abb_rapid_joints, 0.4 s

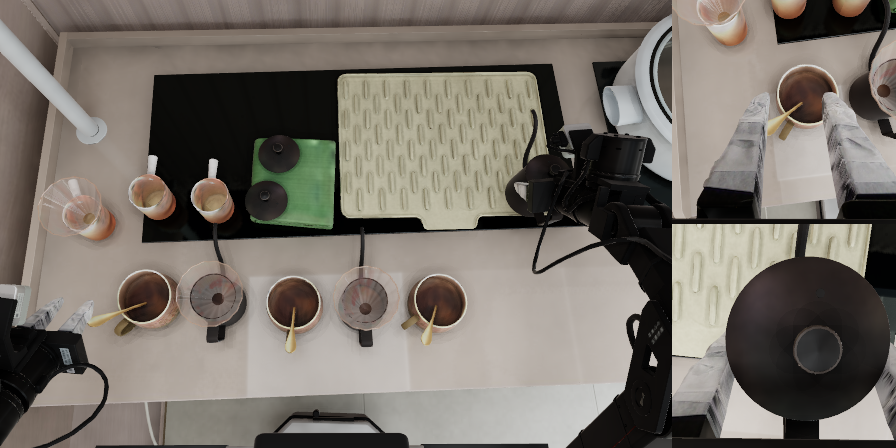R joints -4 109 -83 22 7 -8, 458 -345 109, 56 7 -82, 11 -99 -1, 74. L joints 4 58 -51 29 -8 5, 239 323 223, 74 -6 -67, -8 -100 0, 33. Camera 154 -1 853, 30 -1 -95, 0 -100 1
T_ROB_R: MoveAbsJ [-4.1,108.6,-82.7,22.4,6.6,-7.9], vmax, fine, tool0;
T_ROB_R: g_MoveTo 74.3;
T_ROB_L: MoveAbsJ [3.7,57.5,-51.2,29.1,-7.6,4.5], vmax, fine, tool0;
T_ROB_L: g_MoveTo 33.4;

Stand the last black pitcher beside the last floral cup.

T_ROB_R: MoveAbsJ [-0.7,96.9,-64.5,15.7,3.7,-4.7], vmax, fine, tool0;
T_ROB_R: g_MoveTo 33.3;
T_ROB_L: g_MoveTo 34.4;
